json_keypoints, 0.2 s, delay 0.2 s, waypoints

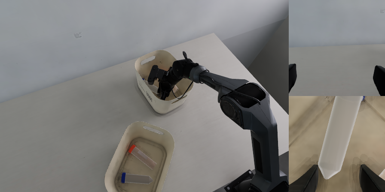R 510 -267 25, 29 14 -95, 67 -73 10, 54. L 182 295 265, 99 -3 -10, -4 -99 -10, 99. Camera 146 29 754, 44 -25 -86, -49 -87 0
{"right": {"points": [474.3, -283.5, 139.0, 484.9, -240.0, 21.7, 534.2, -294.0, 29.2]}, "left": {"points": [62.5, 299.0, 276.2, 179.3, 235.6, 258.6, 184.6, 354.2, 270.9]}}

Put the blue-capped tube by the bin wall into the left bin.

{"right": {"points": [489.5, -285.2, 131.3, 494.7, -225.0, 20.2, 547.0, -285.1, 18.7]}, "left": {"points": [62.6, 299.0, 276.3, 179.3, 235.6, 258.8, 184.6, 354.2, 271.0]}}
